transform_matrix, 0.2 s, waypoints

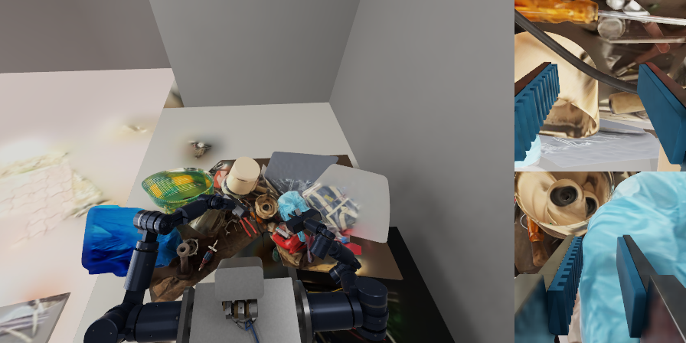R 453 -245 227, 65 30 -70, 42 -91 0, 19. L 557 11 140, 36 -40 -84, 72 69 -1, 43. Camera -41 -35 1249, 62 -3 -79, -5 -100 0
right matrix: 0.638 0.417 0.647 0.453 0.292 -0.909 0.298 -0.245 0.712 -0.001 -0.702 0.227; gripper: 0.019
left matrix: -0.589 0.723 0.360 0.557 0.605 0.690 -0.396 0.011 -0.535 -0.015 -0.845 0.140; gripper: 0.043

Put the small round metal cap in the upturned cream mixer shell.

right matrix: 0.639 0.421 0.644 0.452 0.297 -0.907 0.299 -0.242 0.710 0.000 -0.705 0.225; gripper: 0.018
left matrix: -0.595 0.730 0.335 0.548 0.622 0.683 -0.383 0.012 -0.509 -0.020 -0.861 0.127
